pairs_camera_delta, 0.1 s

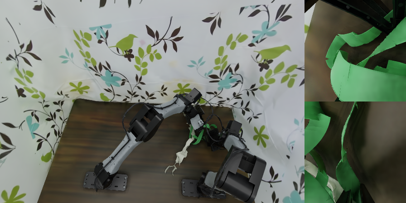R 283 195 924, -32 6 95, 29 96 3, 10. L 283 123 954, 67 60 43, -73 60 31, 9. Camera 898, 2 -55 -84

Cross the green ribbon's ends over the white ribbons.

R: position x=+0 y=+0 z=+0 grip=-10 | L: position x=-4 y=-1 z=+19 rotation rx=+0.1 ry=-2.9 rz=+0.1 grip=-9
